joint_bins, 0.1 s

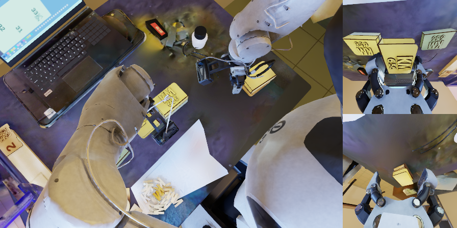R joints -125 81 107 -121 43 1 27, 305 -178 110, -1 1 -100, 79 -62 -1, 106. L joints -32 -71 48 -94 113 -37 35, 412 124 119, 0 -1 -100, 3 100 -1, 76. Camera 180 227 951, 20 -21 -96, -72 -70 0

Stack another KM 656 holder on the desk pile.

133 121 120 119 103 124 123 224 126 120 129 130 144 147 136 75
